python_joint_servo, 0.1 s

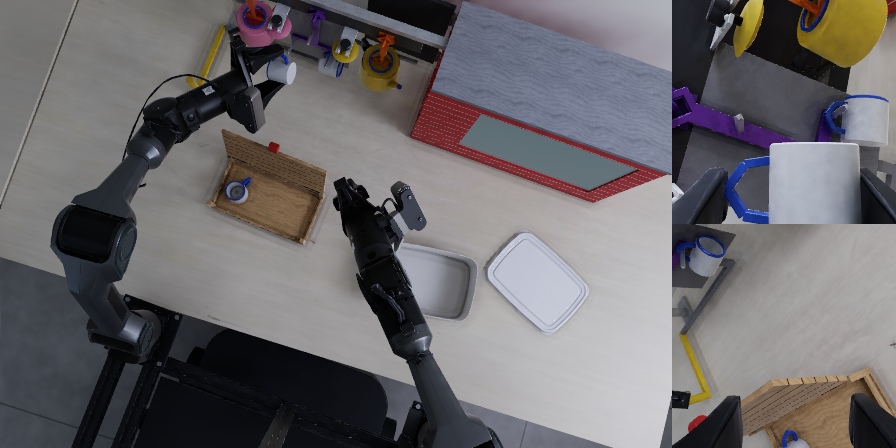R joints 43 95 -75 -10 34 91, 348 -4 226, 56 38 -74, -45 -61 -65, 51. L joints 4 114 -70 68 -43 16, 528 203 196, 78 -57 -27, -45 -21 -87, 60. Camera 180 -35 1232, 12 4 -99, 34 -94 0
right.servo_j([0.756, 1.659, -1.311, -0.172, 0.587, 1.583])
right.gripper.move(0.051)
left.servo_j([0.067, 1.995, -1.226, 1.186, -0.747, 0.276])
left.gripper.move(0.060)

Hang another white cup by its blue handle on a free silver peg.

right.servo_j([0.879, 1.615, -1.148, -0.562, 0.509, 1.628])
left.servo_j([0.094, 2.102, -1.233, 1.127, -0.817, 0.314])
left.gripper.move(0.048)
